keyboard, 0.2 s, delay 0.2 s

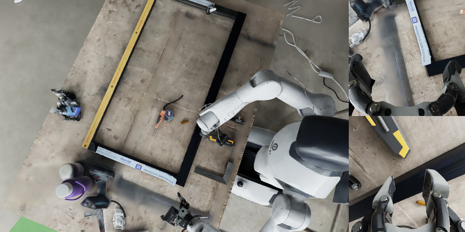R 206 1371 149, 14 97 -18, -74 -2 -67, 49. L -17 1194 -220, -68 57 45, 56 2 83, 120. Camera 1451, 0 98 18, 100 0 0

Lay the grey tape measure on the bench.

R> a31 r9 w15 i1 e16 j3 L> d1 w1
